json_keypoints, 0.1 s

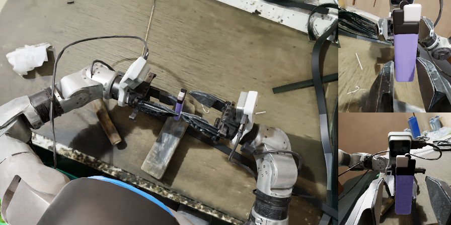R 241 0 154, 6 99 12, 93 0 -38, 45. L 230 25 124, 3 -100 7, -93 0 37, 21. Camera 111 -12 675, 19 8 -98, 39 -92 0
{"right": {"points": [234.4, -118.7, 139.3, 211.1, 0.4, 166.6, 271.3, 0.0, 141.9]}, "left": {"points": [226.6, 144.4, 115.5, 211.1, 24.7, 131.6, 249.6, 24.8, 116.3]}}

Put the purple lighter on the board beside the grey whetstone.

{"right": {"points": [234.1, -111.1, 139.5, 211.0, 8.1, 165.8, 270.2, 7.7, 141.3]}, "left": {"points": [226.6, 144.6, 115.3, 221.1, 24.9, 127.5, 239.7, 25.0, 120.1]}}
